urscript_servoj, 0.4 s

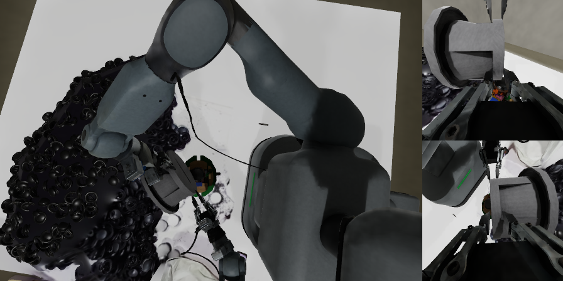R joints 57 73 -112 86 64 9 -67, 389 -43 434, -40 23 -89, 75 64 -18, 29. L joints 12 -23 96 -119 -40 -40 -27, 293 41 341, 62 -76 -18, -74 -65 18, 21. Camera 246 -89 1187, 2 -12 -99, -99 -16 0
servoj([0.9971, 1.2804, -1.9532, 1.4933, 1.1138, 0.1571, -1.1772]) # right
rq_move(182) # right
servoj([0.2169, -0.4068, 1.6748, -2.0726, -0.7047, -0.6916, -0.4656]) # left
rq_move(201) # left

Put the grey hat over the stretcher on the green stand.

servoj([1.0226, 1.2712, -1.9458, 1.4644, 1.1264, 0.1675, -1.2354]) # right
rq_move(180) # right
rq_move(255) # left
